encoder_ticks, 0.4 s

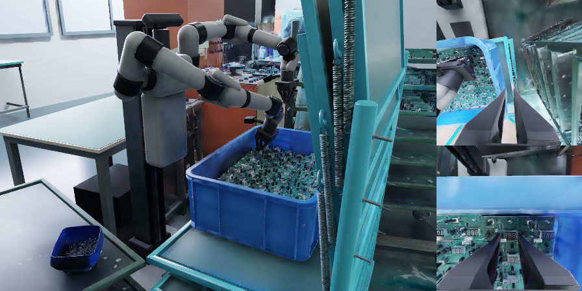R joints -56 -33 -84 -43 -12 -26 -79, 251 289 138, -35 -2 -94, -7 100 1, 31. L joints -79 89 -74 -98 -107 -74 19, 278 460 313, 1 4 -100, 6 100 4, 14. Camera 916 -975 666, -54 77 -34, 82 57 0
1415,1675,1090,1553,1914,1757,1147,31,1152,3057,1205,938,832,1206,2260,14

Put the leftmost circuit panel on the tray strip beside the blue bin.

1443,1673,1098,1557,1882,1755,1144,31,1152,3057,1205,938,832,1206,2260,14
